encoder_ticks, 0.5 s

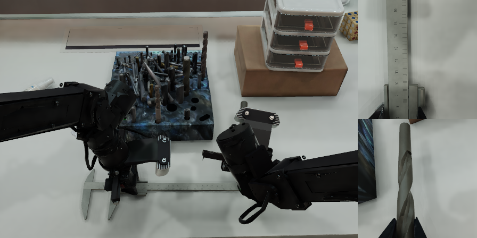R joints 37 96 42 10 33 36, 373 -143 53, 80 -7 -60, -19 -97 -14, 16. L joints -28 115 79 -46 15 64, 324 78 14, -3 -30 -95, -100 5 1, 29. Camera -124 13 718, 66 -4 -75, -5 -100 1
2474,3135,2527,2165,2419,2461,16,1730,3353,2948,1528,2219,2775,29

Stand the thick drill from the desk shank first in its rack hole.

2451,3132,2725,1878,2359,2752,0,1730,3353,2948,1528,2219,2775,18
